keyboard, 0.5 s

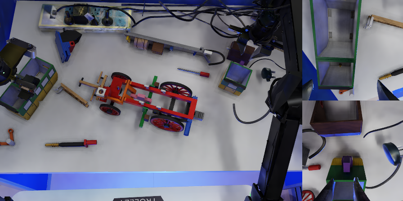R 332 745 463, -3 100 -6, 91 0 -43, 28. L -311 727 326, 6 100 6, 92 -3 -39, 86. Camera 856, 5 92 38, 100 -6 0

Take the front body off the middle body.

L> a10 f24 w3 k2 e2 j2
